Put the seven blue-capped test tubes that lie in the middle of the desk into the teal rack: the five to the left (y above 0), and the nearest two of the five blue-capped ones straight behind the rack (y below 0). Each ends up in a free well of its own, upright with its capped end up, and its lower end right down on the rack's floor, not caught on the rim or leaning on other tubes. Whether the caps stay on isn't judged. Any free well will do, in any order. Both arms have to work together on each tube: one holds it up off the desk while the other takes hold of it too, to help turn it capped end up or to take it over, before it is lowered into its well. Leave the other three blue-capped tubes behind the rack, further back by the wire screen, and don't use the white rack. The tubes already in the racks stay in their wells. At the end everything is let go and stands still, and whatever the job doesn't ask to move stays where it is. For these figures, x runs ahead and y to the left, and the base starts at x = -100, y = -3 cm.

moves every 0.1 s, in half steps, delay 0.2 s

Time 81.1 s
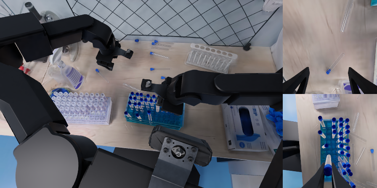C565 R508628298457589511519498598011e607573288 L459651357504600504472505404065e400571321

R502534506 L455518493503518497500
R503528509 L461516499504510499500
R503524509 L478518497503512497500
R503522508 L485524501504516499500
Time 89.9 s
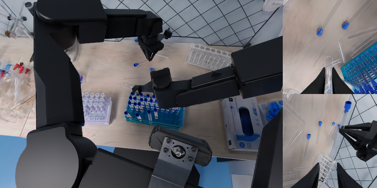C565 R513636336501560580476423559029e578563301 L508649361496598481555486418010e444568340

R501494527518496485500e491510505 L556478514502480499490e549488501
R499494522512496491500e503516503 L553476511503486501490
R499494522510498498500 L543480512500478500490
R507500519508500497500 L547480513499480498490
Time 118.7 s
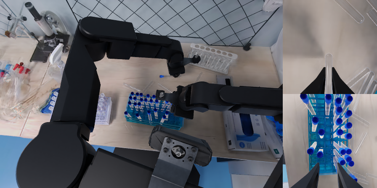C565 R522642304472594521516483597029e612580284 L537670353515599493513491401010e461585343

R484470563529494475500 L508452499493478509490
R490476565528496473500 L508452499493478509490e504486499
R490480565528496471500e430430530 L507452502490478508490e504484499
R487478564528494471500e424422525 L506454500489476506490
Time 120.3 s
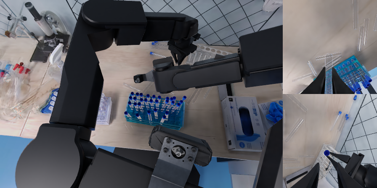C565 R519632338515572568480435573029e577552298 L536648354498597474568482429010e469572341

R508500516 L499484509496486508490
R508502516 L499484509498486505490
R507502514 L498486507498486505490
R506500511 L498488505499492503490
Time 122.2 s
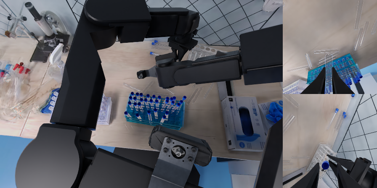C565 R523634345515570570479433572029e578554298 L535645356496595470578484439010e471570340

R509518507497504503500
R498504507
R492500503499500503471
R491500499499498503471
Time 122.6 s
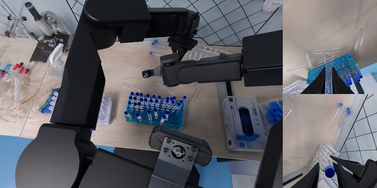C565 R527638347517571569480434573029e581558298 L535645356496595470578484439010e471570340

R491500499499498503484e507512502
R490500497499498503490e507512502
R490500497499500504490
R492500496501500502490
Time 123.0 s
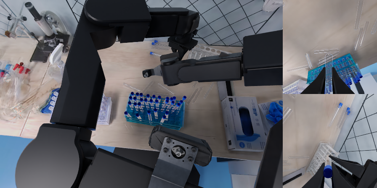C565 R527638347517571568480435573011e581558298 L535645356496595470578484439010e471570340

R492500496
R492500496
R495500498
hold
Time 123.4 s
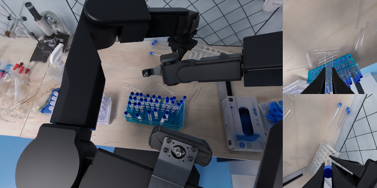C565 R527638347517571568481434573011e582559298 L535645356495595470578485439010e471570340

L502502499500500500522
L502502499500500500522
L502502499500500500519
R502504499
R502504499
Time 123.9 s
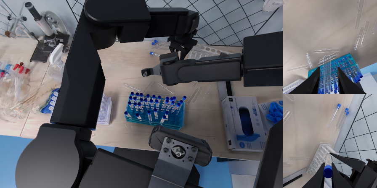C565 R526637348516571569481434572010e582559298 L535645356495595470578485439031e471570340

R504504499
R502504499
R495496493492500507491 L503498503
R489486487486502514491 L505494507
R479460478482504521491 L500486517502500499500
R475440473481506524491 L494480525505498496500
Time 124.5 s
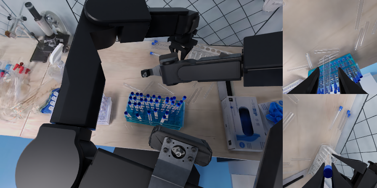C565 R524638345513575565483438576010e583558298 L535645356495595470578485439031e471570340

R481438481490504519491 L494478525505496496500
R482440474492504518491 L479480525509496495500
R483448453483504523491 L466482525510496492500
R488452462488502519491 L464484519507498495500
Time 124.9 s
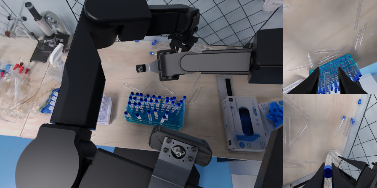C565 R518631339503585553495448585011e587556295 L535642359498596472578484439031e470569340

R503466456489502517491 L469488509507500495500
R512484438484504521491 L474490503510502492500
R513488442485502518491 L471490502508500493500
R514494440483502519491 L465488508509498495500
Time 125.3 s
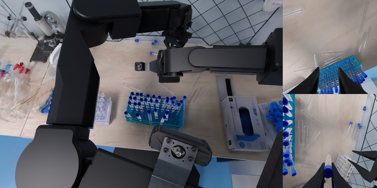C565 R517625329492590543503457590011e593556292 L530641361502597477578484439031e463567340

R511500430480504522491 L466488506509500495500
R513500436483502519491 L471488502507502495500
R513498436483502519491 L468490505508500493500
R510496428481502524491 L468490505510500492500
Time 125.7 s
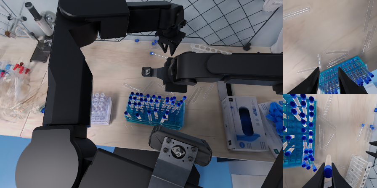C565 R520625317481593532510469595011e603559287 L523641363505598481578485440031e455567340

R512498438483502519491e552536468 L469490503507500495500
R516500437481504519491e552540466 L468488505509498495500
R508498429479502525491 L470488506510500492500e447506496
R516496437485502518491 L469488503506500494500e449508495
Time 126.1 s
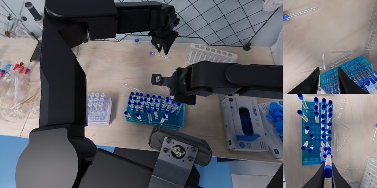C565 R520625306468593521516484597010e612564281 L519640364509599487579485440031e447566340

R517500441488502513491 L469494503505498492500
R511500430490500512491 L467504497507500495500
R511504436491500510491 L469502496505500496500
R511520466495500504491e520534484 L468500499505500496500
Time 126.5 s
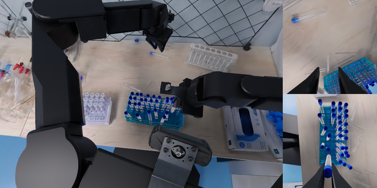C565 R522625294459590512518495598010e619570276 L513638366514599493578485440031e440567338

R504534494e509542501 L471498502506500494500
R503540501 L470498500506500494500
R506528504 L477498502505500496500
R506524506 L484498497505500496500
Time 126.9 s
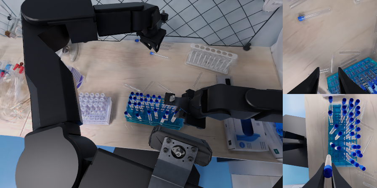C565 R523630290456589511518497598010e621575274 L508638367517598497579484441031e434567337

R506522511 L489496498505500496500
R507522514 L484496497505500496500
R507520514 L485498501505500496500
R505520515 L487498500
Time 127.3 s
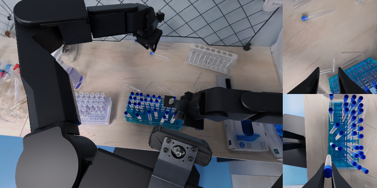C565 R523633290456589510517497599010e621578275 L506638367519598499579484440031e430567336

R506514511 L491498499504500499500
R506514511 L491498499506500498500
R504516511 L490498497505502496500
R504516511 L489498500
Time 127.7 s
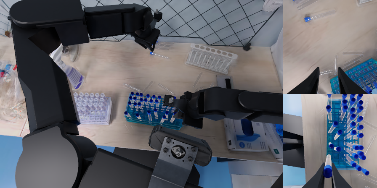C565 R523635291456589510517497599010e621579275 L505638367520598502578485440031e428568335

R505510507 L492498501
R504504505
R504504505
R504504505
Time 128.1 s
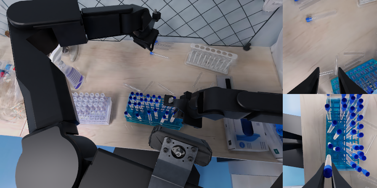C565 R524637292456589510518497598010e621580275 L503638367521598503579484440031e426568335

R504504505 L497500497
R504504505 L496502499
R503502503
hold
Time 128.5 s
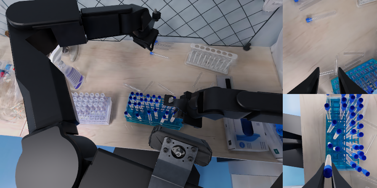C565 R524637292457589510518498598010e621580275 L503637367522598503578485440031e426568335

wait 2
R503504501
R504508501
R509520501
R511528500
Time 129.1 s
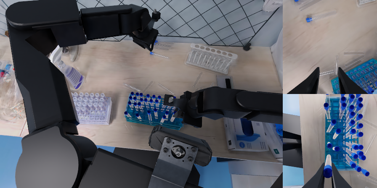C565 R524638292457589511518497598010e621581275 L503638367522598503578485440031e426568335

R510538498497502497491
R506542498
R501544497
R501544497
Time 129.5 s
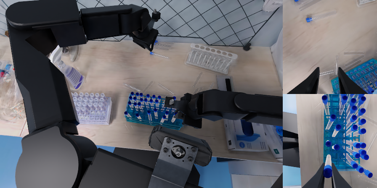C565 R525644293458590511518496598010e622584275 L503638367522598503578485440031e426568335

R501528497
R499524498e501528497
R497522499e501528497
R497524497
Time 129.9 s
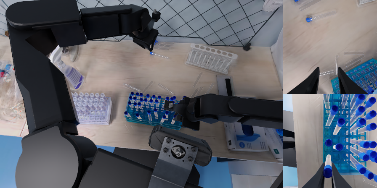C565 R526650293458590511518496598010e621589275 L503638367522598503578485440031e426568335

R499514503
R501512502
R499516498
R499518498
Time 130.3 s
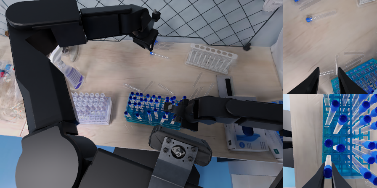C565 R526654293458590511518497598010e621592275 L503638367522598503578485440031e426568335

R499514498
R499512498
R499510498
R499508498
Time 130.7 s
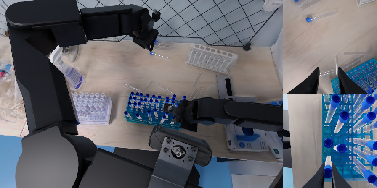C565 R526656293458590511518497598010e621593275 L503638367522598503578485440031e426568335

R499504498
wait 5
R499502498500500500521
R500502500500500500521
R500502500500500500518
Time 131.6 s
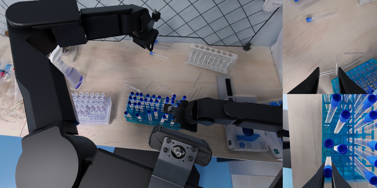C565 R526657293457590511518497598012e621594275 L503638367522598503578485440031e426568335

R501496502
R501496502
R501496502
R499496503
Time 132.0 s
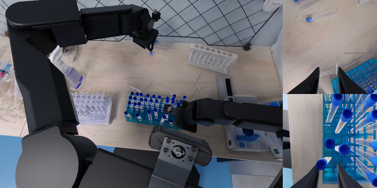C565 R526657292457590510518498598029e621594275 L503638367522598503578485440031e426568335

R501482502
R500468500
R494426502
R489386504
R461378510510496503500
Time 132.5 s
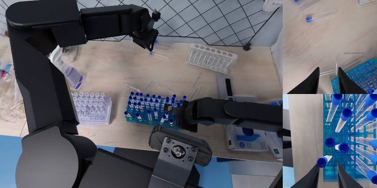C565 R526653292459591507520501598029e620591276 L503638367522598503578485440031e426568335

R436392510507496502500e457456547
R422424503503492503500e443478561
R427442503506492504500
R456462503
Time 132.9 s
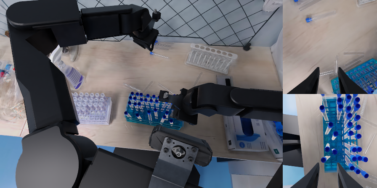C565 R517634294458590510520499598029e616582281 L503638367522598503578485440031e426568335

R470472505
R487484505
R494488506
R495490504
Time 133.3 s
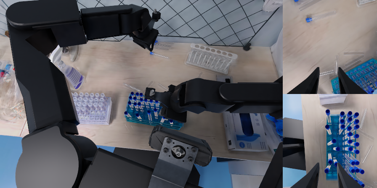C565 R511630294458590510518498598029e610580286 L503638367522598503578485440031e426568335

R497490503
R497490503
R497490503
R497494503
hold
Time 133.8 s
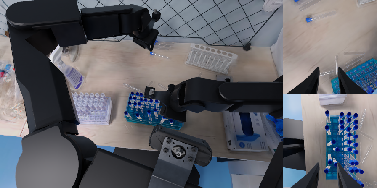C565 R511629294458590510518498598029e610580287 L503638367522598503578485440031e426568335

hold
hold
hold
hold
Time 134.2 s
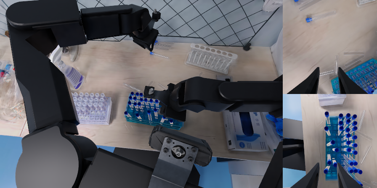C565 R511629295457590510518497598029e609579287 L503638367522598503578485440031e426568335

hold
hold
hold
hold
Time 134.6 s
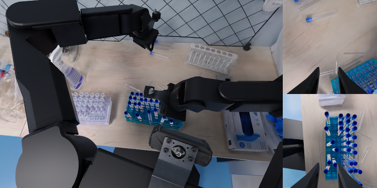C565 R511629295458590510518497598029e609579287 L503638367522598503578485440031e426568335

hold
hold
hold
hold
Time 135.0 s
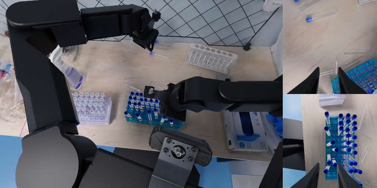C565 R511629295457590510518497598029e609579287 L503638367522598503578485440031e426568335

done
